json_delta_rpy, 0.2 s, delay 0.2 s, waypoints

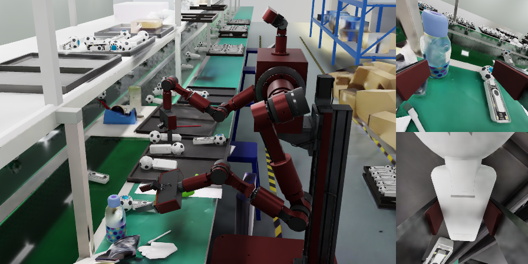R 545 -400 44, 0 -1 -100, 50 -87 0, 44. L 461 421 130, 93 0 -37, 11 -96 27, 92. Camera 73 1705 861, 14 -93 -34, -99 -15 0

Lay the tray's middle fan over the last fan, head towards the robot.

{"right": {"position": {"x": 1.1, "y": 1.5, "z": 20.1}, "rotation": {"roll": -0.2, "pitch": -0.4, "yaw": 0.0}, "grip": 0.01}, "left": {"position": {"x": 1.8, "y": -1.0, "z": 1.2}, "rotation": {"roll": 0.0, "pitch": -0.1, "yaw": 0.0}}}
